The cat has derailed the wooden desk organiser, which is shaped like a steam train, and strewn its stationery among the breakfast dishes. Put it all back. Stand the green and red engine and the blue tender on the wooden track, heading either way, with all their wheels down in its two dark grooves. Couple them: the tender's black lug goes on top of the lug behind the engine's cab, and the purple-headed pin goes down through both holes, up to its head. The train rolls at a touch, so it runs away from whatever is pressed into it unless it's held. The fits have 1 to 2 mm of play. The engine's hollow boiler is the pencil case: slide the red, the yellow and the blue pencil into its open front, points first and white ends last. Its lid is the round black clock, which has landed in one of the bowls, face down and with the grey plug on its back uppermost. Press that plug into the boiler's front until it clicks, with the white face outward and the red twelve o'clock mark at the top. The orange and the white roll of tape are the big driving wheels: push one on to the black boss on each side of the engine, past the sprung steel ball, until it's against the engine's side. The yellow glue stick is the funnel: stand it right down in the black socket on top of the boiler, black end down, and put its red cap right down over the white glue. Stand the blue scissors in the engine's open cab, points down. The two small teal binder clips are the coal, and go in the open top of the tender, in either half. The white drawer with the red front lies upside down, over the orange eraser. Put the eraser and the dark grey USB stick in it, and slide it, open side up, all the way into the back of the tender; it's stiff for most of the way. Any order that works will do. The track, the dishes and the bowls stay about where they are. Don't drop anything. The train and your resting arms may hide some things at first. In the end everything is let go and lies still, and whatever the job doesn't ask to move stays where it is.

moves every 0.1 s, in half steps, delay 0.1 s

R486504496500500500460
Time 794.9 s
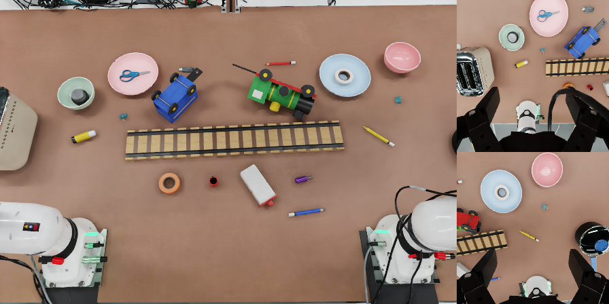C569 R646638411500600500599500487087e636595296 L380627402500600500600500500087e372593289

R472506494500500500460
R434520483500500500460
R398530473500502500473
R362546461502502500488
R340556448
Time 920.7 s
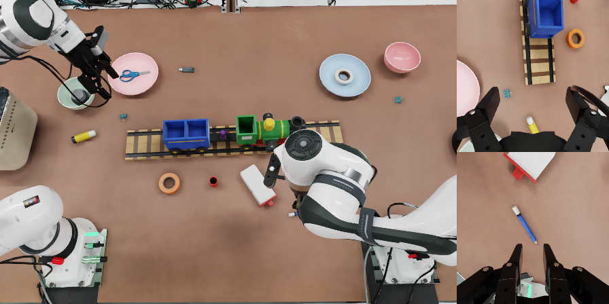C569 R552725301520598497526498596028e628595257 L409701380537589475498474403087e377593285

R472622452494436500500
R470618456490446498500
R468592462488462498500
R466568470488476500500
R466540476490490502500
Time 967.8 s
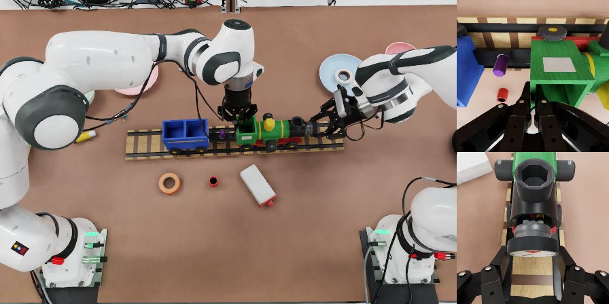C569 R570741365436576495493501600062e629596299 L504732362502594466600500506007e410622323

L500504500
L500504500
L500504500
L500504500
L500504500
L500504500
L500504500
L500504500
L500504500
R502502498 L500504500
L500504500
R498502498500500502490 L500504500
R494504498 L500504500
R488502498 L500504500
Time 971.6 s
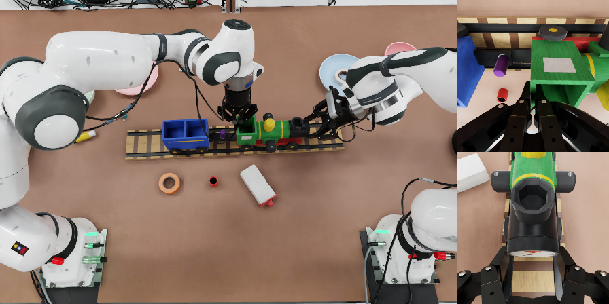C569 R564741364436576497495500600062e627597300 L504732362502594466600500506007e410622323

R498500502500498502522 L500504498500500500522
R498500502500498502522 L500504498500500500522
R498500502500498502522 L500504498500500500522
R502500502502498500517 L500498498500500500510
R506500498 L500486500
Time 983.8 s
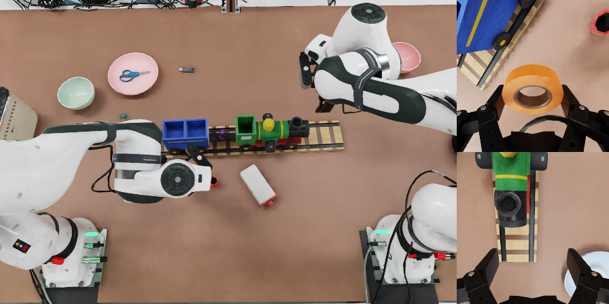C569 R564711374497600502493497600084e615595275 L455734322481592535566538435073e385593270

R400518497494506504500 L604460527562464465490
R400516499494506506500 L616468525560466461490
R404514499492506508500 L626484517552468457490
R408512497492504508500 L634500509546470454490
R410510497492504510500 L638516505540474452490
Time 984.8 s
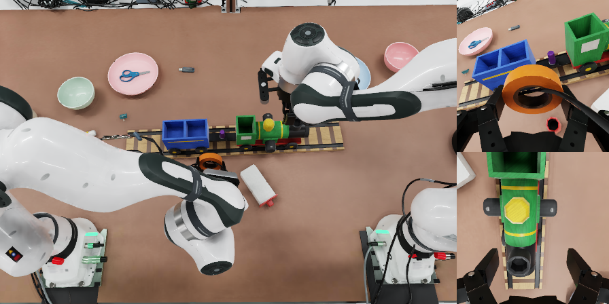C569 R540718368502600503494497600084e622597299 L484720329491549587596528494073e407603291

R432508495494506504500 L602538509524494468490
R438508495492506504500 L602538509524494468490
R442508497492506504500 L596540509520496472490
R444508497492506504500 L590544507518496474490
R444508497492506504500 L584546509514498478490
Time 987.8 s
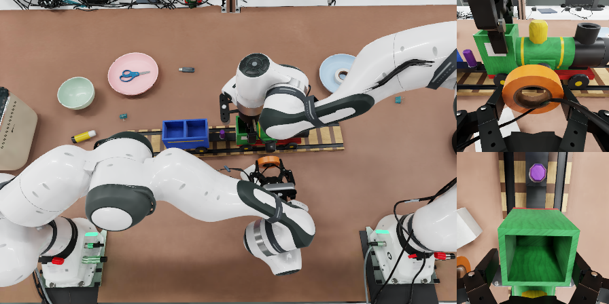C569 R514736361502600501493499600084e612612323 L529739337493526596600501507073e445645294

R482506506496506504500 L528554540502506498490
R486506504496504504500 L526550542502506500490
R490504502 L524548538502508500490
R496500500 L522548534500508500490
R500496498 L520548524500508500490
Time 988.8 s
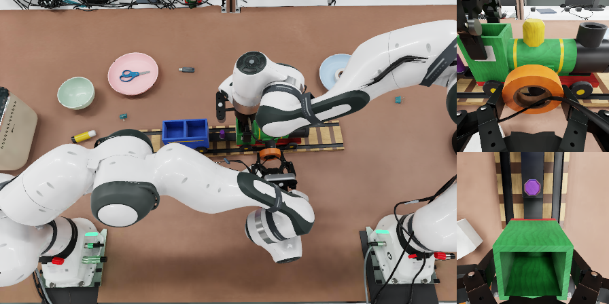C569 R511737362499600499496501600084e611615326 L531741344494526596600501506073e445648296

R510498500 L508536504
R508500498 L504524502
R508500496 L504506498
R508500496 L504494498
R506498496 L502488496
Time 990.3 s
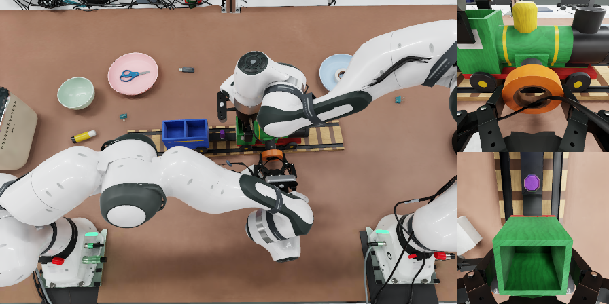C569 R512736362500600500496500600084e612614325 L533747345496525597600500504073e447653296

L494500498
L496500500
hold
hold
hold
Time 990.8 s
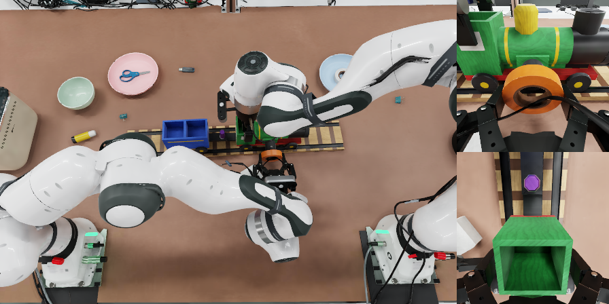C569 R512736362500600500496500600084e612614325 L533746345496525597600500504073e446652296

R498502500 L498502500496498500490
R494502500
R494502500500500500460 L498502502
R494502500500500500460 L500502504494500500490
R494502500500500500460 L500504508
R494502500500500500460 L500506512
R494504500500500500460 L498506510
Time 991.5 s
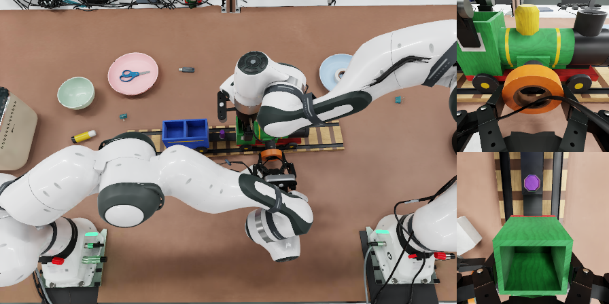C569 R512736362500600500496500600073e612614325 L533746345496526597600499505073e446651296

R494506500500500500460 L498506506
R494506500 L500504502
R494506500
R494506500
R494506500
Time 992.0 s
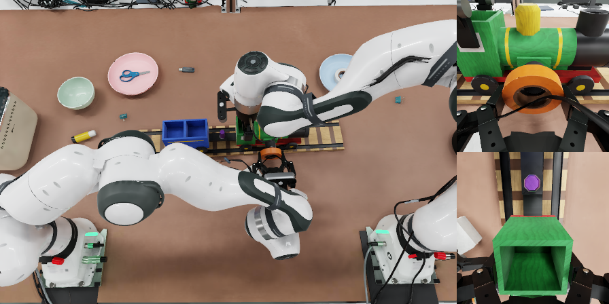C569 R512736362500600500496500600073e611614325 L533746346496527596600499505073e446651297

R494506500
R496506500
R498506500
R498506500
R500506500
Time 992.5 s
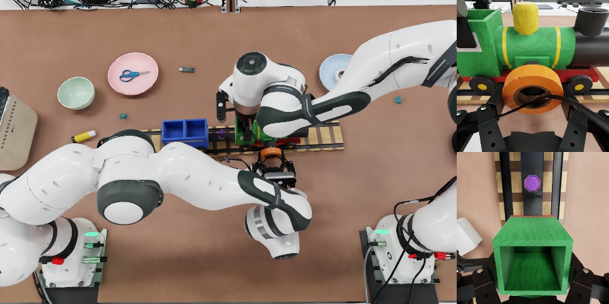C569 R511736362500600500496500600073e611614325 L532746347496527596600499504073e446651297

R500506500
R500506500
R500506500
R500506500
R500506500
R502506500
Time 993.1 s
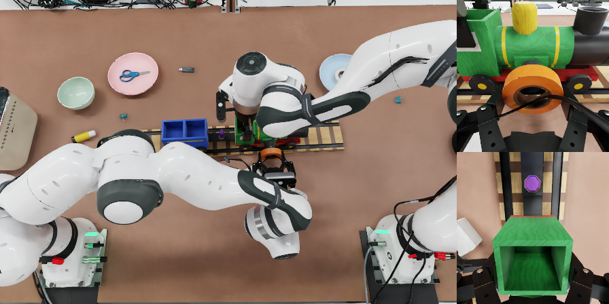C569 R511736362500600500496500600073e611614325 L532746346496528596600500504073e446651297

R502506500
R502506500
R502506500
R502506500
R502506500 L500500500
R502506500 L498500500504500500490
R502506500
R502506500
R504506500
R504506500
R504506500
R504506500
R504506500
R504506500
R504506500
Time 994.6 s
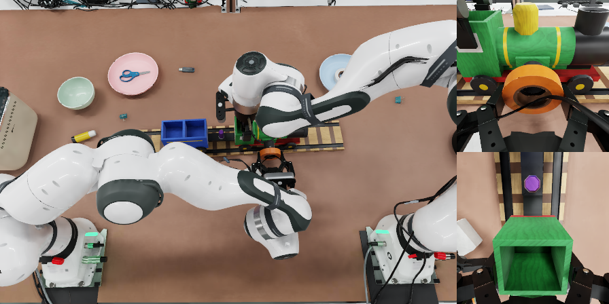C569 R511736362500600500496500600073e611614325 L532746346496527596600501504073e446651297

R504506500
R504506500
R504506500
R504506500
R504506500
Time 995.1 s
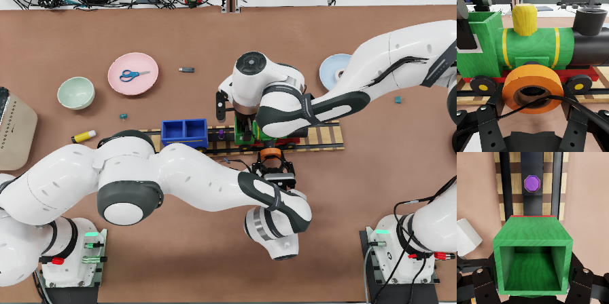C569 R511736362500600500496500600073e611614325 L532746346496526597600501504073e446651297

R504506500
R504506500
R504506500
R504506500
R504506500
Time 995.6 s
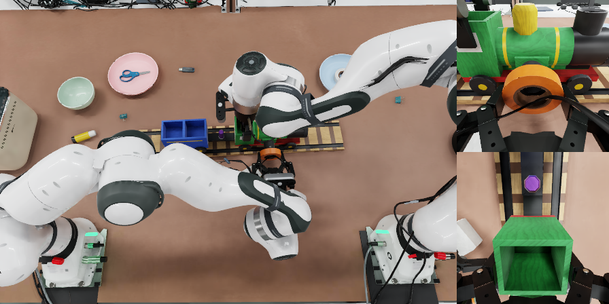C569 R511736362500600500496500600073e611614325 L532746346496526597600500504073e446651297

R504506500
R504506500 L500498502
R504506500
R504506500 L498498502498498500490
R504506500 L498498504
R504506500 L496500508
R504506500 L496500510
R504506500 L494502512
R504506500 L496502514
R504506500 L496500516
R504506500 L496500516
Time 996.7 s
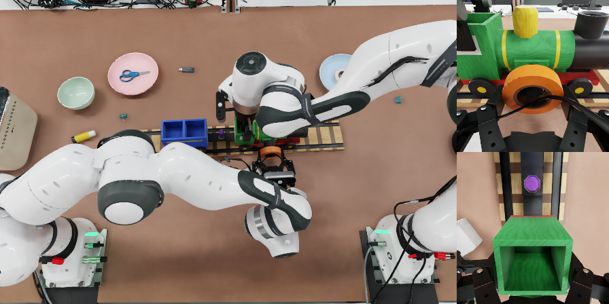C569 R511736362500600500496500600073e611614325 L532746348496525597600499505073e446651297

R504506500 L498498524
R504506500 L498494530
R504506500 L500494538
R504506500 L500492544
R504506500 L500494544
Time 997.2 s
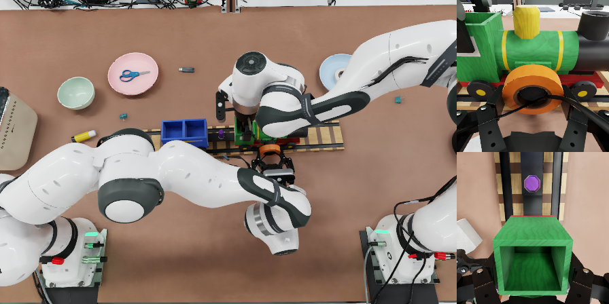C569 R510736362499600500496500600073e611614325 L532746350495526597600499505073e445651298

R504506500 L500494544
R504506500 L500494540
R504506500 L500494534
R504506500 L502494524496504504490
R504506500 L502492516496504504490
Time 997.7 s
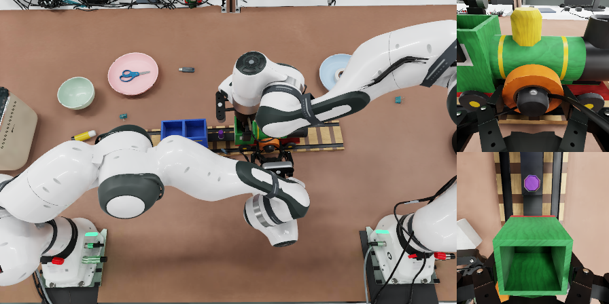C569 R510736362499600500496500600073e611614325 L531746355495525597600498506073e445651300

R504506500 L502492516496504504490
R504506500 L502492516496504504490
R504506500 L502494512496504504490
R504506500 L502498508496504504490
R504506500 L502498504496502504490
R504506500 L500500502
R504506500 L500500502
R504506500
R504506500
R504506500
R504506500
R504506500
R504506500
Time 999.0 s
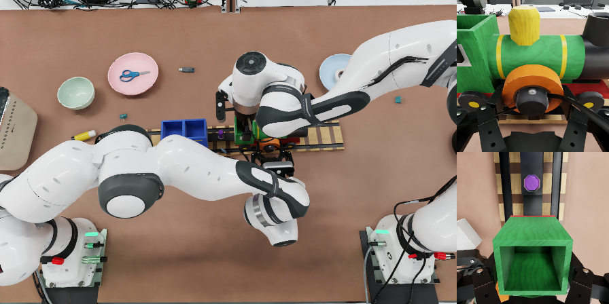C569 R510736362499600500496500600073e611614325 L531746355495526596600500505073e445651300

R504506498
R502506498
R502506498
R500506498
R500506498
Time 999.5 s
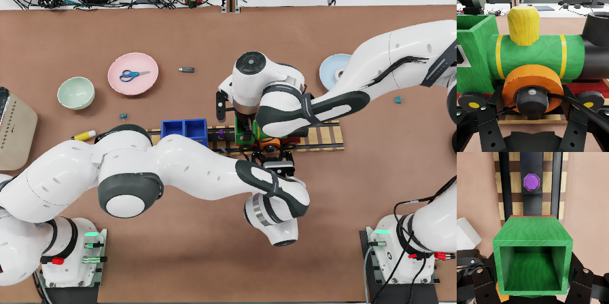C569 R511736362500600500496500600073e611614325 L532746355495527596600500505073e445651300

R500506498
R500506498498500500514 L496500500500500500515
R500506498498500500514 L496500500500500500515
R500506498498500500514 L496500500500500500515
R500504498498500500510 L496500500500500500510
R498496502 L496500494
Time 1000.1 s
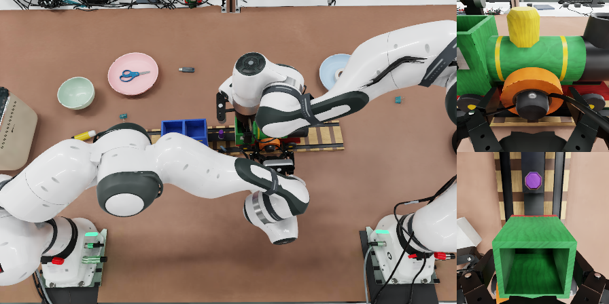C569 R511738362501600499496501600087e611615326 L532746357496528596600500505088e444650301

R496486506 L498502488
R496482508 L498502486
R498484504 L500500488
R500488500 L500498490
R504492498 L500496496
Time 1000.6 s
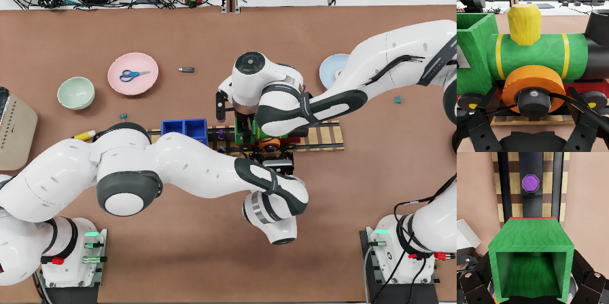C569 R510738362500600499496501600087e610616327 L532747356496528596600501504087e444650301

R506492496 L498496500
R508488498 L496496502
R508484498 L496496502
R510478498 L496498502
R510472496
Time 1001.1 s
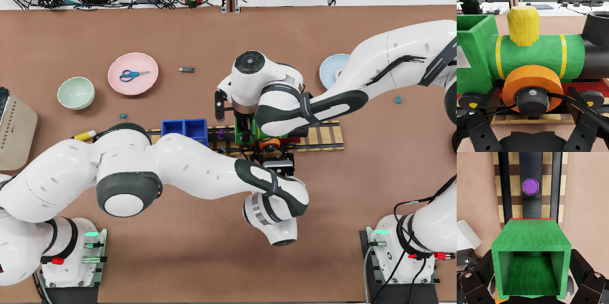C569 R510736363500600500496500600087e611615326 L532746355496527596600501504087e444650301

R510466496
R510462494
R512462494
R512462494
R522460500 L500498484
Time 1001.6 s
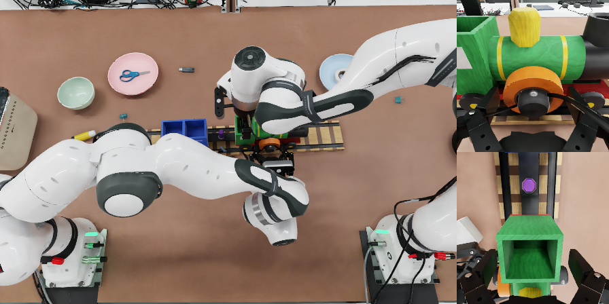C569 R510730363500600502496498600087e612613324 L532746356496527596600501504087e444650300

R530460506 L500494470
R542460514 L500476458
R554460521 L498458450498500500500
R580460533 L488416464494500500500
R604460545 L478380484490500500500
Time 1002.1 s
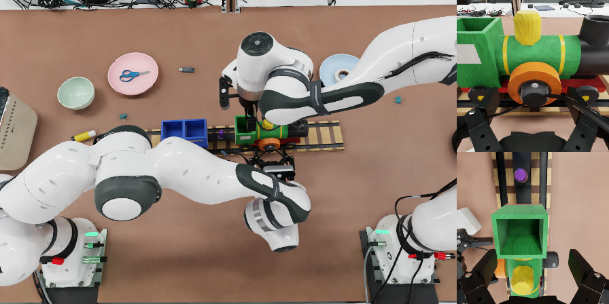C569 R515723367500600501496499600087e616609320 L531744350495527596600500505087e443647299

R635464561496500502500 L458346504484502500500
R655468574 L438324519478504502500
R665478580498500512500 L414328529474506502500
R663488582500502520500e545454418 L394336533472508502500
R659498582502502528500 L374354535472510504500
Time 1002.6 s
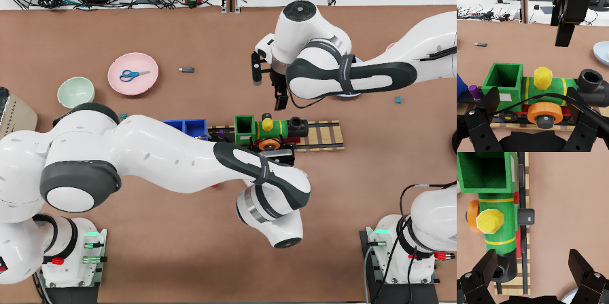C569 R538716382497600499495501600087e626603314 L523716351493537593600498509087e430625299

R659506582502502530500 L360370535472510504500
R653514582504502534500 L348388537472510504500
R647520583504502536500 L340396536474510502500
R639528585504502540500 L334408538474510502500
R633534587502502542500 L330414538476510500500
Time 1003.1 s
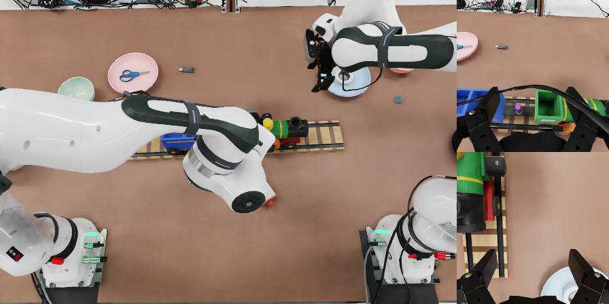C569 R569718399478598498495501600087e636599307 L498696359493555583600499509087e400600289

R621544587500502548500 L328422540476510500500
R611556591497502552500 L326430542478510500500
R603570595497504556500 L328442542478512500500
R597578601497504560500 L330454540476512498500
R585594599497504560500 L334470540476512498500
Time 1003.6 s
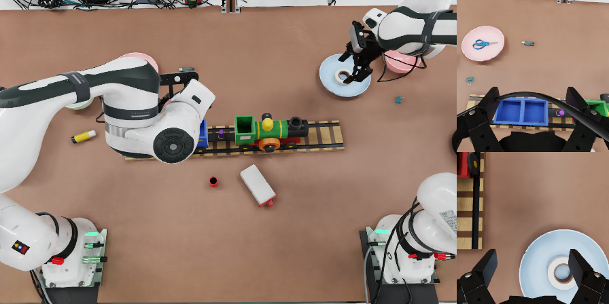C569 R597726412459591498495500600087e654606314 L463686368493571570600500509087e376593263

R577606593497504558500e645656593 L340482538474512498500
R557608577498502550500e617652581 L346500536474512498500
R543602564498502542500 L352512537472512498500
R522576550498502532500 L360530537472514498500
R510554538500500524500 L368544539470514498500
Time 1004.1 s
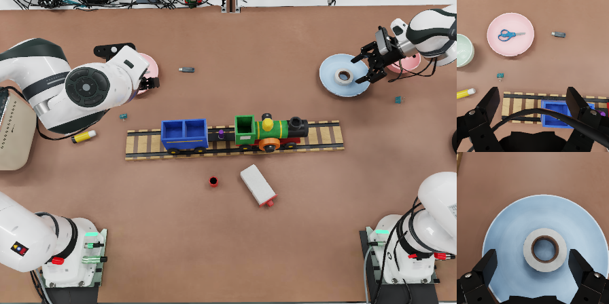C569 R614745425436577498497500600087e677627327 L428687376494584555599500510087e362595253

R500528526500500516500 L400558533474514498500
R494514516500500510500 L428566529478512500500
R494506508 L466556524484512500500
R492506504 L492546526490512502500
R492506502 L508526528494512502500
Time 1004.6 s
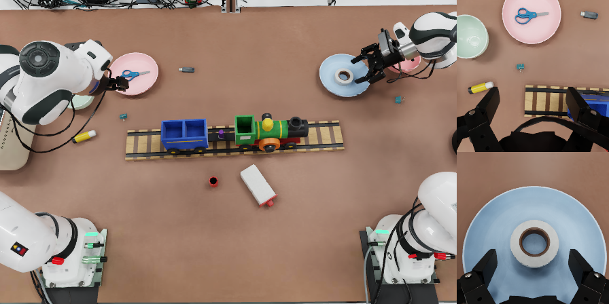C569 R615749428431572499498499600087e681636330 L407698378497592540600499510087e356595255

R492506502 L516510530498512504500
R494506502 L518498530500512504500
R496506504 L518492530502512504500
R498506504 L518488532504512502500
R500504502 L518488532504512502500
